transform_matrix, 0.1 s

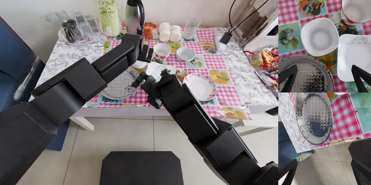R 480 12 136, 33 55 -77, -39 -66 -64, 99. L 688 25 136, 46 -12 -88, -25 -97 0, 100. Base. Camera 218 25 591, 50 -1 -87, 0 -100 1
right matrix: 0.862 -0.387 0.329 0.480 -0.508 -0.661 0.552 0.012 0.004 -0.643 -0.766 0.136; gripper: 0.099
left matrix: 0.853 -0.247 0.460 0.688 -0.217 -0.969 -0.118 0.025 0.475 0.001 -0.880 0.136; gripper: 0.100
base: 0.000 0.000 0.000

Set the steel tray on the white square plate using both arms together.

left gripper: 0.099
base: 0.010 0.000 0.000
